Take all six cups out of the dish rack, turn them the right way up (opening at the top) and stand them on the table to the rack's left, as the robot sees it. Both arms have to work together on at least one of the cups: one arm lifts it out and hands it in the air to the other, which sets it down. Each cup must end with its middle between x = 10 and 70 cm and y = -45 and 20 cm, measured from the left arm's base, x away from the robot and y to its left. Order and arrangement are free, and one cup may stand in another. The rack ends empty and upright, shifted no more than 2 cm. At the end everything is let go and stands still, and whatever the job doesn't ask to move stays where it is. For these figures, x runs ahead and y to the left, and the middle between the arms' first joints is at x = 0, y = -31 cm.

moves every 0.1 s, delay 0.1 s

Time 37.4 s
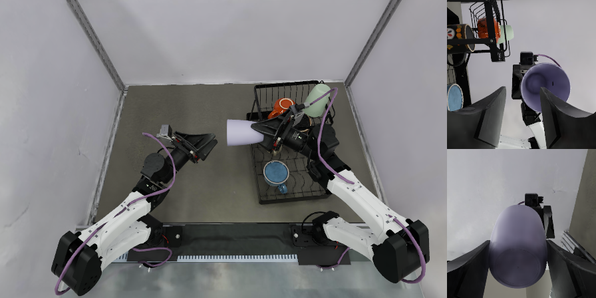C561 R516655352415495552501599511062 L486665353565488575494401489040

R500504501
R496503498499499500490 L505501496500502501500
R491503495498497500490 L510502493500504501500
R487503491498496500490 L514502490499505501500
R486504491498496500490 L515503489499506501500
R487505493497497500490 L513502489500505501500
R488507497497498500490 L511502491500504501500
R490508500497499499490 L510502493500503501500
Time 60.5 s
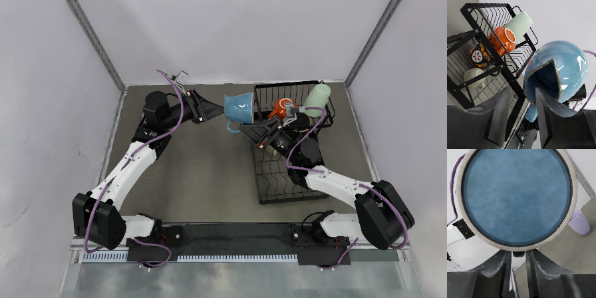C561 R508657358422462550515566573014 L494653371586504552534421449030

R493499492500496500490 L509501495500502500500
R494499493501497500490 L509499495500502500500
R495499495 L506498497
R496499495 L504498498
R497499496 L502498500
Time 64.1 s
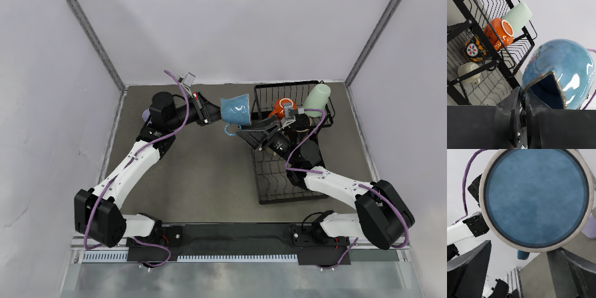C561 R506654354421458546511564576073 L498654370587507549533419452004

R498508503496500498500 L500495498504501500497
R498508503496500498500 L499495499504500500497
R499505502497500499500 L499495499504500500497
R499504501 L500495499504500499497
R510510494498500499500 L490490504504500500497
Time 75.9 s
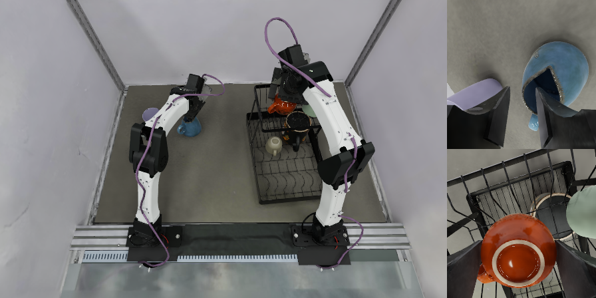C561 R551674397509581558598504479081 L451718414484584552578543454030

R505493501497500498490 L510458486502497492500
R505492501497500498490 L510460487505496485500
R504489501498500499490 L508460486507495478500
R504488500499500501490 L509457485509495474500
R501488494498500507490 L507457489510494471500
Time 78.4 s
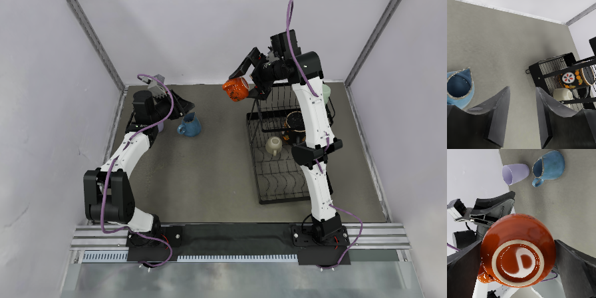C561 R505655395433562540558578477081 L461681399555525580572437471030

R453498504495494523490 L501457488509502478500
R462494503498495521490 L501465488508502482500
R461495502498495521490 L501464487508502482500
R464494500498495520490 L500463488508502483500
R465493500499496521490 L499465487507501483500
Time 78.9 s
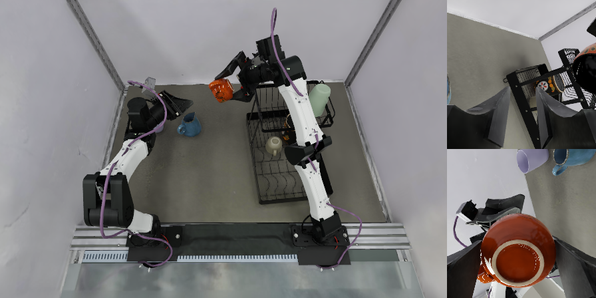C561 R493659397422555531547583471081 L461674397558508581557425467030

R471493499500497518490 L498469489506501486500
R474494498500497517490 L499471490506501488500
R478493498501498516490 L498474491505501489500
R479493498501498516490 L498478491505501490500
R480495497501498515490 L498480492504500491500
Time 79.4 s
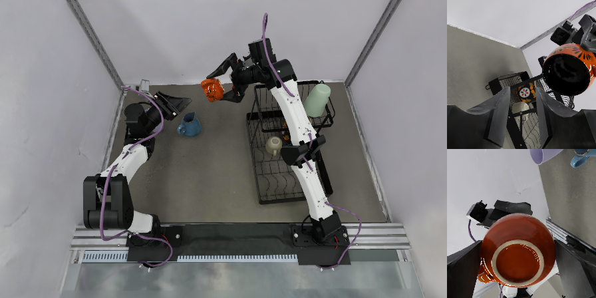C561 R485660398416548525540586468081 L461669395559496581545418464030

R481496497501498514490 L498480492504500492500
R482495496502498514490 L498481493504500493500
R482495496502498514490 L497481493504500493500
R484495496502498514490 L497483494504500494500
R486494495503499513490 L497485495503499496500
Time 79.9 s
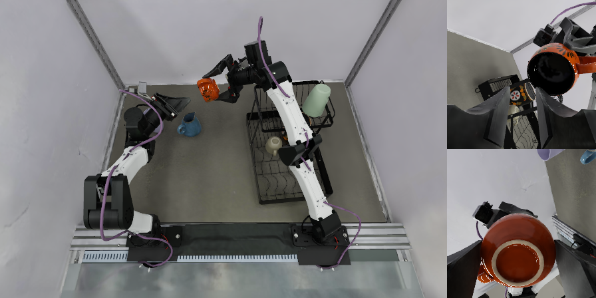C561 R481661399413544522536587465081 L461667393559490580538416462030

R489494495503500512490 L497486496503499497500
R491493495504500511490 L497488497
R493494495504500510490 L497489497
R495496495503501509490 L497490497
R497498496503502507490 L498492497
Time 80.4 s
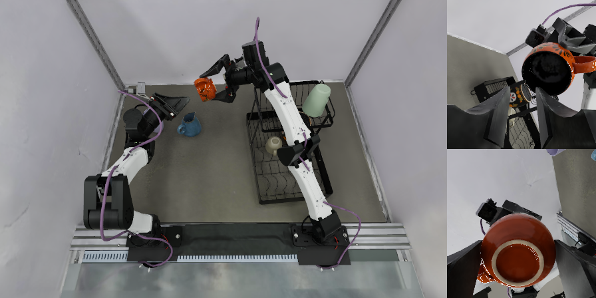C561 R478660399410540519532588466081 L461665393558487580536415460030

R500499497503503506490 L498494498
R501499497502504506490 L499498499
R502499498502504506490
R502500497502504505490 L500502501
R502500497502504505490 L500502501
R502500497502504505490 L500502501
R502500497502504505490 L500502501
R502500498502504505490 L500502501
R501500497502504505490 L500502501
R501499497502504506490 L500502501
R501499497502504506490 L500502501
R501499497502504506490 L500502501
R501500497502504506490 L500502501
R501499497502504506490 L500502501
R501499497502504506490 L500502501
R501499497502504506490 L500502501
R501499497502504506490 L500502501
R501499497502504506490
R501499497502504506490
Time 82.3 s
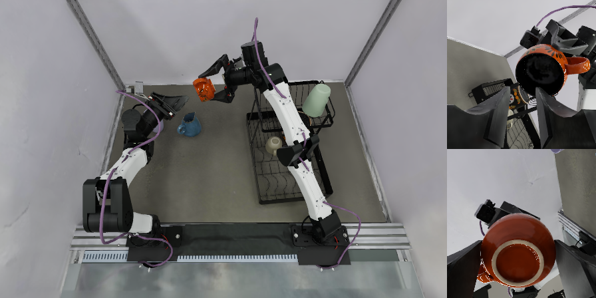C561 R478660398410539518532589467081 L460663392558485580535416459030

R496493494502499501490 L503501499499502500506
R492490488503497502490 L506502498498503500506
R488487483504495502490 L509502497498504500505
R485485478505494502490 L511501497498504499500
R487485480505494502490 L509500497499503499500
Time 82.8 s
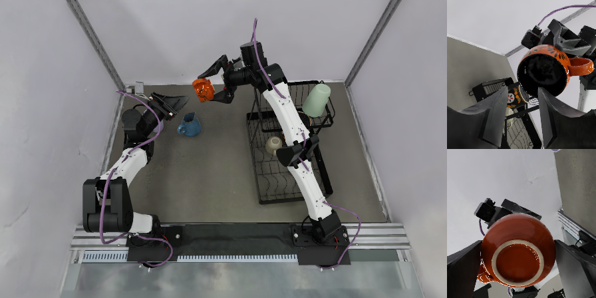C561 R477660397410539517532589467081 L460664392558487580535415461036

R488485481505495502490 L510499497500503499500
R490485483505495502490 L509500498500503500500
R491485484504496502490 L509500498500503500500
R493485486504496502490 L507500498
R493486486504497502490 L507500499
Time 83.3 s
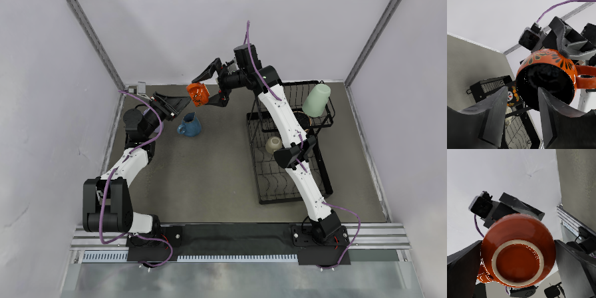C561 R472660393409539514534589469081 L462664391559487579534415460036

R493487487504497502490 L506500499
R493488487503497502490 L506500499
R492488486503497502490 L506500499
R493489487503497502490 L505499499
R495489489503498502490 L504499499
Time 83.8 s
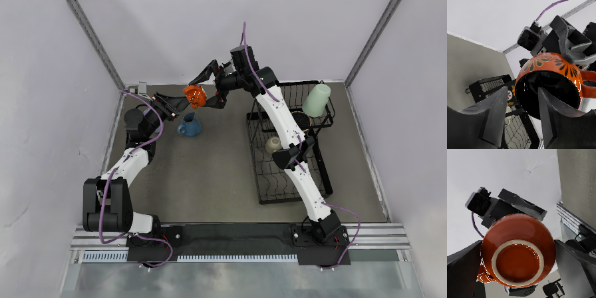C561 R470660391409539512534589469081 L463664391560487579534415460036

R497489491503498502490 L502499500
R498488493503499502490 L501498500
R498489493503499502490 L501498500
R499489493503499502490 L501497500
R499489493503499502490 L501497500
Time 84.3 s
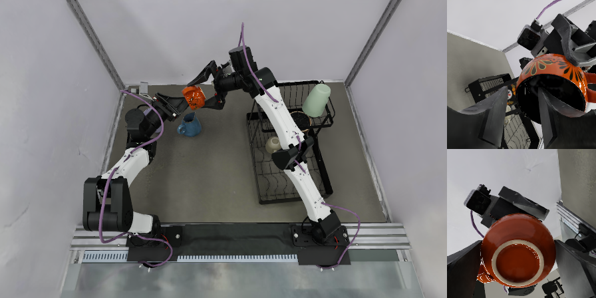C561 R469660390409539511535589470081 L464664391560487579534415460036

R500489494503499502490 L500497500
R501489496503499502490 L500497500
R502489497503500502490 L500497500
R502489498503500502490 L500497500
R502490498503500502490 L500497500
R502489498503500502490 L500497500
R502490498503500502490 L500497500
R502490497503500502490 L500497500
R502490498503500502490 L500497500
R502490498 L500498500
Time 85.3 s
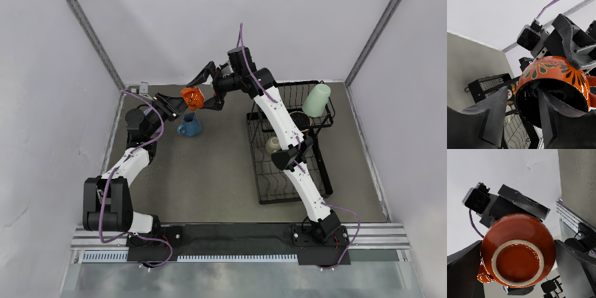C561 R468660389409539510535589470081 L464664391561487579534415460036

R502490498 L500498500
R502490498
R501491498
R501493499
R501495499
R500497500
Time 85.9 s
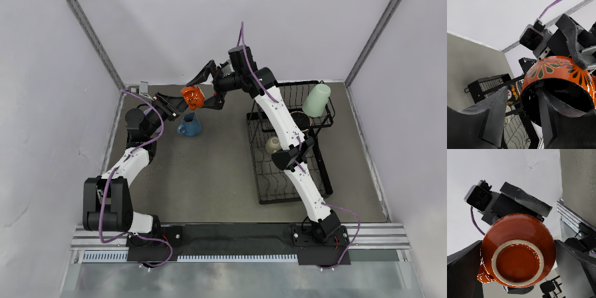C561 R469658388408538511534589471081 L464664391561487579534415460036

R500497500
R500497500
R500497500
R500497500 L500499500501500500464
R500497500 L500499500501500500464
R500497500 L500499500501500500476
R500497500
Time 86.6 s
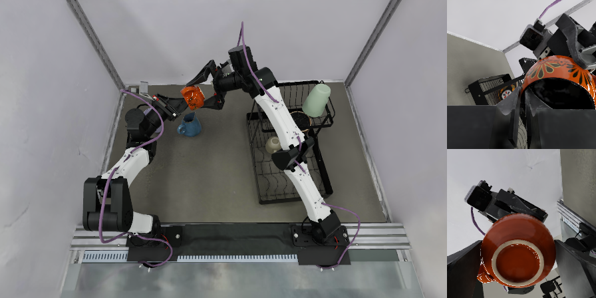C561 R469658388408538511534589471081 L464664391561487578534415460004

R500497499
R500497499
R500497499
R500497499
R500497499
R500497499
R500497499
R500497499
R500497499
R500497499
R500497499
R500497499
R500497499
R500497499
R500497499
R501497499
R501497499
R500497499
R500497499
R501497499
R501497499
R500497499
R500497499
R501497499
R501497499
R501497499
R501497499
R501497499501500501514
R500497499
R500497499
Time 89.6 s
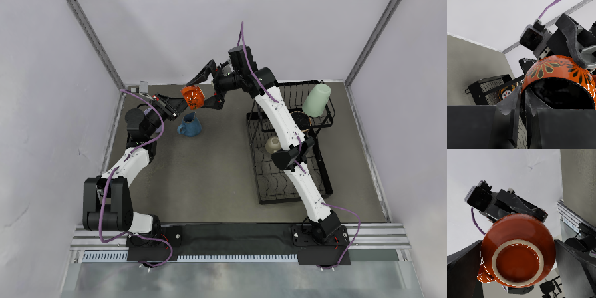C561 R469658388408538511534590472083 L464664391561486578533415459005

R501498499
hold
L499501500502500503496
R515498498498501499500 L486508503502499504496
R528495495497501498500 L472513505502498506496
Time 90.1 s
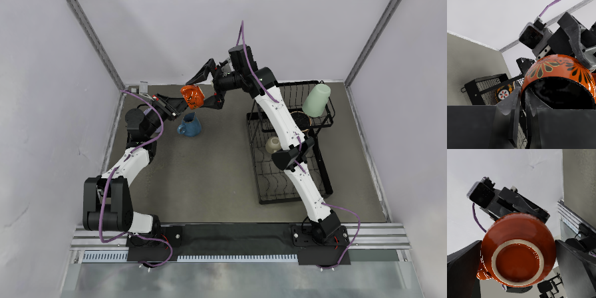C561 R469657388408537510533591474084 L464664391561486578532414460004

R540491494496499495500 L461519507501498507496
R536489494497500496500 L468516506501498506496
R529489494498500497500 L480510503501498503496
R515495493498500498500 L495505499
R506503494496499498500 L502502496501502502497
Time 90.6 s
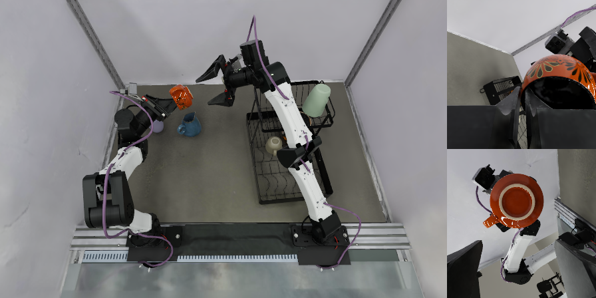C561 R478654388408539511535590474084 L453668394558489581537415462004

R503505495496499498500 L502503497
R503503496497499498500 L501504498
R502503497 L501504498
R502502498 L501503498
R501503499 L500503499
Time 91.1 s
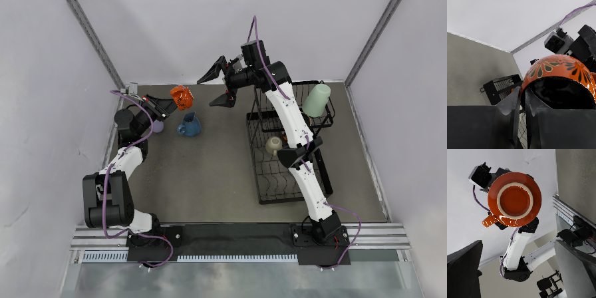C561 R478654387409540509536589473084 L454667393560489579538417460004

R501503500 L500502499
R500504501
R500506502
R499510503497500499500
R498514505496501498500
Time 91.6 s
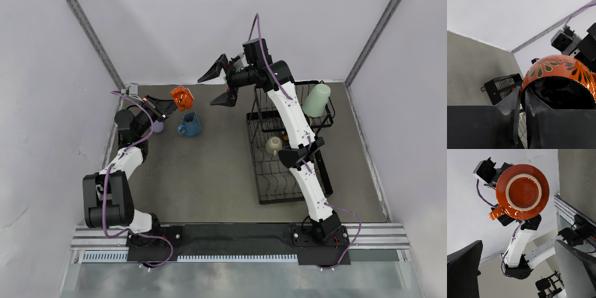C561 R479651385408539510536590474084 L454668393560489579538417460004

R497515506496501498500
R497515506496501498500
R497515506496501498500
R497514506496501498500
R497514506496501498500
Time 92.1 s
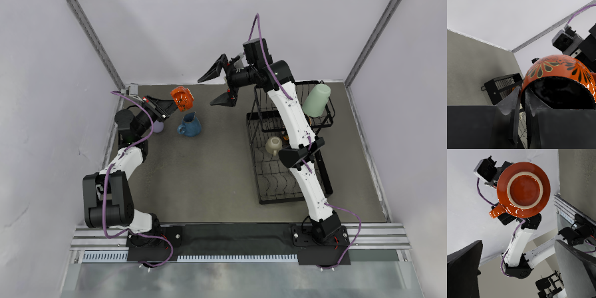C561 R479651385408539509536590474084 L454668393560490579538416461004

R498513505497501498500
R498511504497501499500
R499507503
hold
R501496500
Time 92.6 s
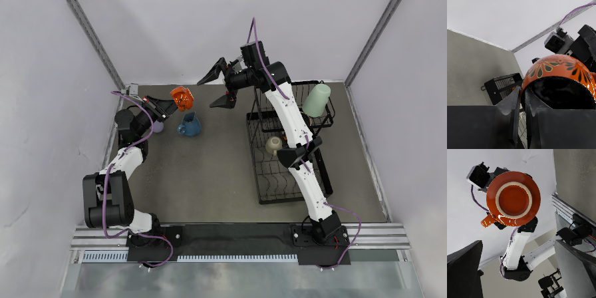C561 R478656387409541508537588471084 L454669393560490579538416461004

R501495499
R501495499
R501495499
R501495499
R501495499
R504495500503501500500
R510493502505501498500
R520492504507503496500
R531491504510503492500
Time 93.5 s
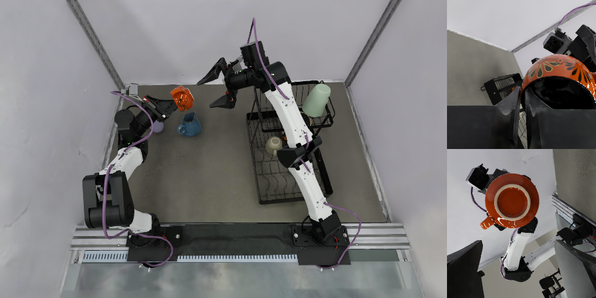C561 R478656387409542508538588470084 L454668393560490579538416460004

R543495503512504488500
R550503501511505485500
R551511496511504483500
R547523493507502482500
R540530490503501483500
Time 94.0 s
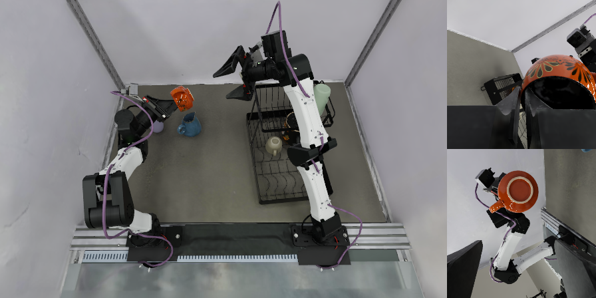C561 R492647388413544522541590484084 L454668393560490579538416460004

R531524490503500487500
R520513491504500492500
R511505491505500496500
R506500492505500499500
R505498493505500500500
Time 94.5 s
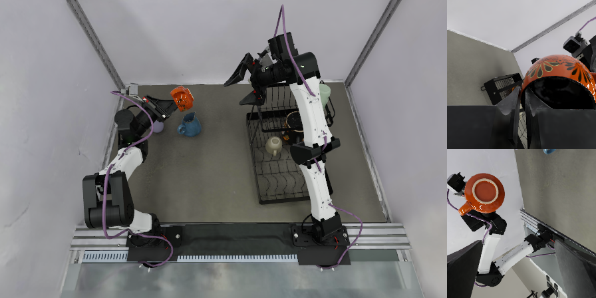C561 R502655387421558522555582483084 L454668393560490579538416460004

R504496494504501501500
R503495495504501502500
R502494496503502502500
R501495497503502503500
R500498498502502503500
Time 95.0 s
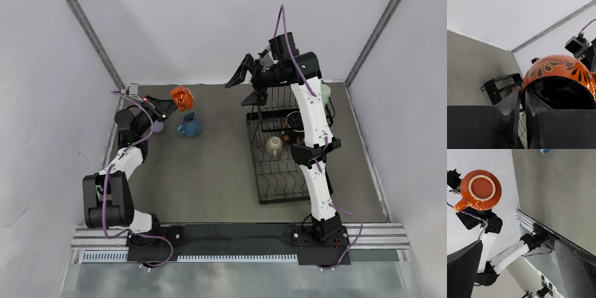C561 R503655386422559522557581487084 L454668393560490579538416460004

R500501499501502502500
R499503500500502502500
R499504500500502502500
R499504500500502502500
R499504500
R499504500
R499504500
R499504500
R499504500
R499504500
R499503500
R499504500
R499503500
R499504500
R499503500
R499503500
R499503500
R501501502500500500500
R506500504502501499500
R514498507504501497500
R523496509508502495500
R533494510511503492500
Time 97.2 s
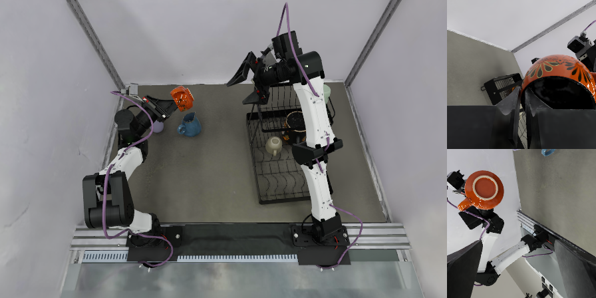C561 R505653387422558525557581487084 L454668393560490579538416460004

R541495509513503490500
R547500507513503487500
R551507506512503484500
R555514501511503481500
R558517495510503480500
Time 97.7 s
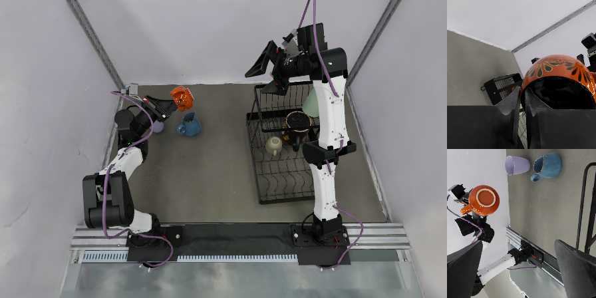C561 R519647391428556540561579499084 L454668393560490579538416460004

R559514488512503480500
R559509481514502481500
R558507472515502481500
R556508464514501482500
R552513457512501483500
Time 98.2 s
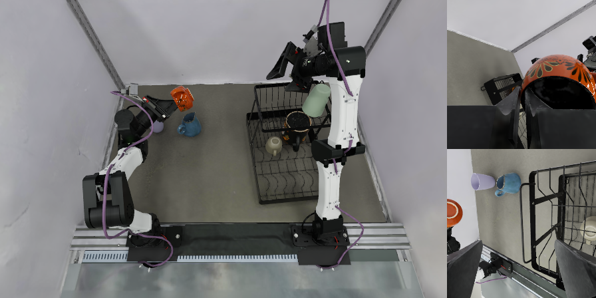C561 R540651396445565552577563503084 L454668393560490579538416460004

R548519452509501485500
R544523449507501487500
R536524447504501490500
R530524445503501493500
R526523444502500495500
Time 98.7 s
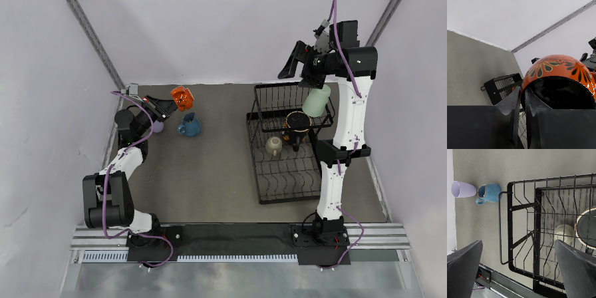C561 R549650397453566559584553508084 L454668393560490579538416460004

R524523443501501496500
R523523444501501497500
R522524446
R520528450
R519532454498502499500
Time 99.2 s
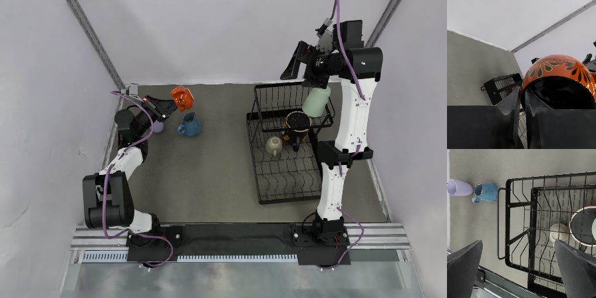C561 R550648394455565561586549511084 L454668393560490579538416460004

R519533455497502500500
R519533455497502500500
R519533456497502500500
R519533456497502500500
R519533456497502500500
R519533455497502500500
R519533455497502500500
R519533455497502500500
R519533455497502500500
R519532455498502500500
R519532455498502500500
R519532455498502500500
R519532455498502500500
R519532455498502500500
R519531454
R519530454
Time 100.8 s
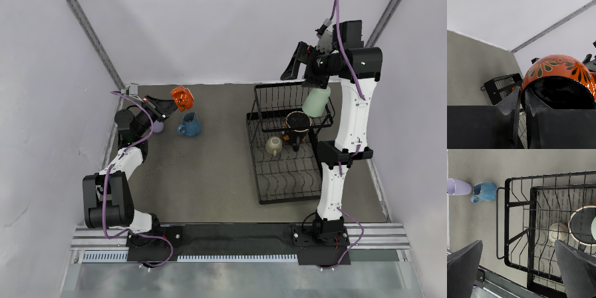C561 R550648395455566560586549511084 L454668393560490579538416460004

R519529453
R519529453
R519529453
R502500494498500500500 L493506501498499507497
R503502489495500499500 L485512501495497514497
R504507488492500498500 L477522502491494520497
R504512486490500498500 L471524502490492523497
R504514485489500498500 L469525501490493525497
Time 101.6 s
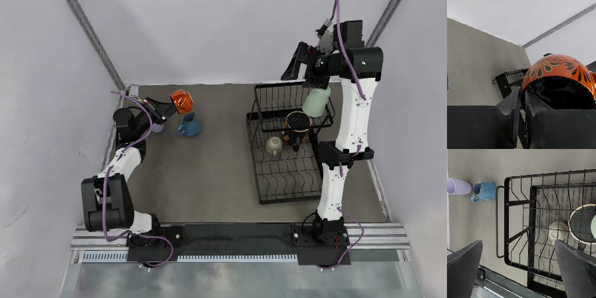C561 R551648393455567559586549510084 L451673393558501581547418467004

R504516485489499498500 L468530499489493526497
R505520482486499498500 L467534497487494526497
R505519478486499497500 L467534495486494526497
R505518476487499497500 L466532493486495526497
R505519475487498497500 L466531492486496526497
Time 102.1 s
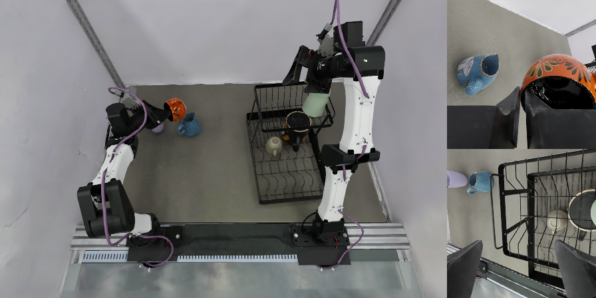C561 R552650390456572554587549505084 L440685392548527584571431482004

R505521476488498497500 L465530491485497526497
R505522478488498497500 L464531490484497526497
R505525478488498497500 L463531489483498526497
R505524478489497497500 L462533488482498525497
R517522483495498494500 L461532486482499525497
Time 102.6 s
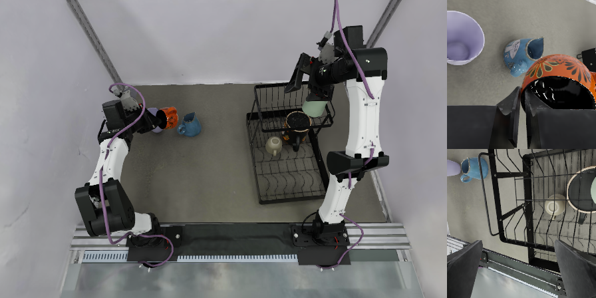C561 R553653384457577548588548501084 L430693390534549580587451494004

R529516490503499491500 L461530486482499524497
R538512495510500489500 L461527485482500524497
R541509498514500488500 L461525485481500524497
R540509499515499487500 L460523485481500524497
R538512502515499487500 L460523484480500523497
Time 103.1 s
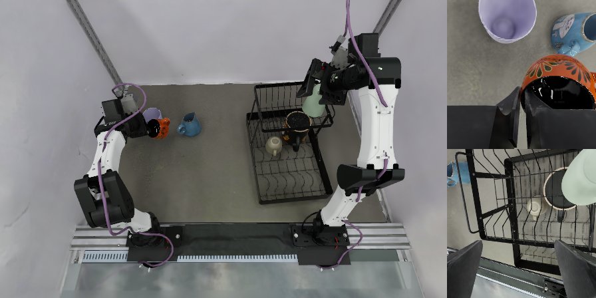C561 R563654381464577554591542501084 L418703386515571569597477503004

R538516503514499487500 L459522483480500523497
R538519504513499486500 L458522482480501523497
R538521505514499486500 L458522482479501523497
R534522506513499487500 L459520482480501522497
R525523505509498490500 L468514486484501517497
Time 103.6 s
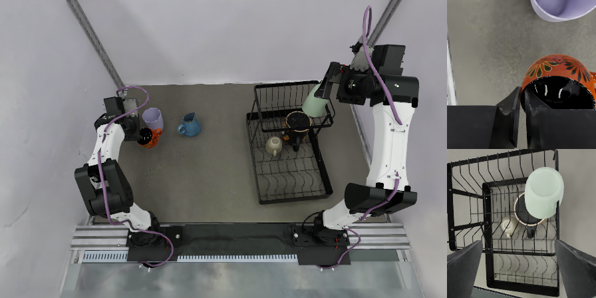C561 R577651382476566571596529506084 L405711382494584553600504505004

R515525507505497493500 L476515487487501512497
R507530509502497495500 L483514490491501508497
R504535507498498496500 L486516492492500506497
R502536504497498497500 L489518493493500505497
R502532502497498498500 L491519493493500504497
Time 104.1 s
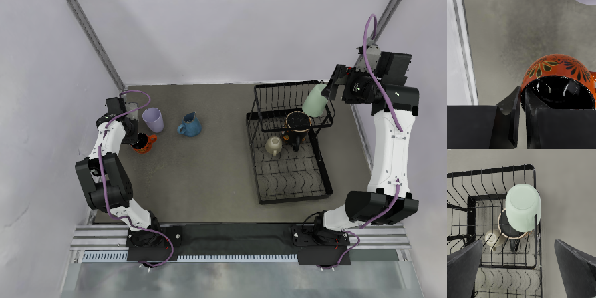C561 R585652386482558579598519509084 L397717379481588543598520503004

R501533501496498498500 L492520491493500503497
R501533499495499498500 L493520490493500502497
R501534498495499498500 L494520490493501502497
R501536498494499499500 L494520490493501502497
R500535497494499499500 L494518490493500502497
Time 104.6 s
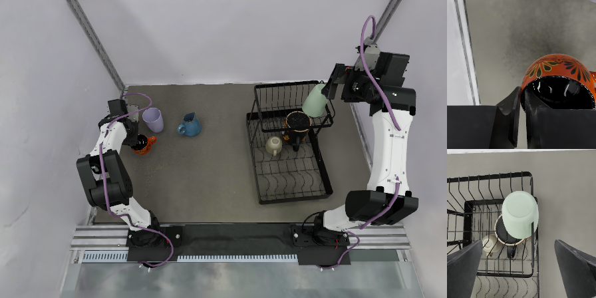C561 R585654388482556581598518509084 L396720379478588542597523502004

R500532495494499499500 L495515490494500501497
R499532494494499499500 L496513491494500501497
R499532493493499499500 L497511491494500500497
R499533492493498499500 L497511490494500500497
R499532492493498499500 L497511490494500500497
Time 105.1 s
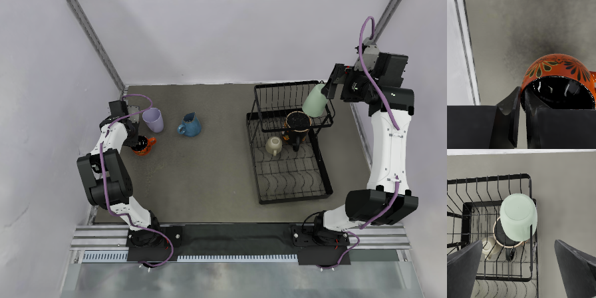C561 R586654389483555582598517509084 L395721380477588542597524502004

R499531492493499500500 L497510490494500500497
R499526494494499500500 L498508491495500500497
R499522496494499501500 L500505493496500500497
R499517498495500501500 L502502495
R499512499496500501500 L502501496
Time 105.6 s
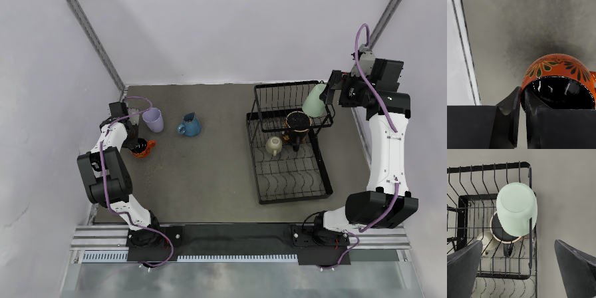C561 R585659387482558579598516510084 L394724378477590538597525501004

R499509499 L502500498
R500505500
R500504500
R500503500
R500503500
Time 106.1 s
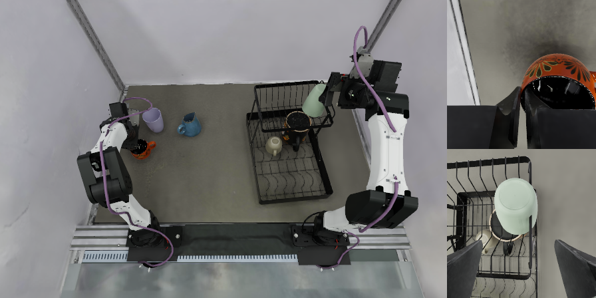C561 R585661387482559578598517510084 L394724377477590536597524501004

R500503500
R500503500
R499503500
R500503500
R500503500
R500503500
R499502500
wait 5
